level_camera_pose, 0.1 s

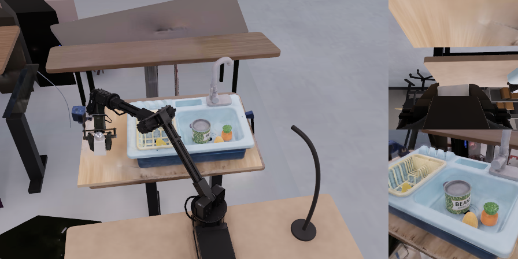R -281 850 868, 8 68 -73, 99 0 11, 35. Camera 927, 0 67 74, 100 0 0
R430712467508568427599500511035

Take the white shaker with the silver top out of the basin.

R430715467509567426599500512000
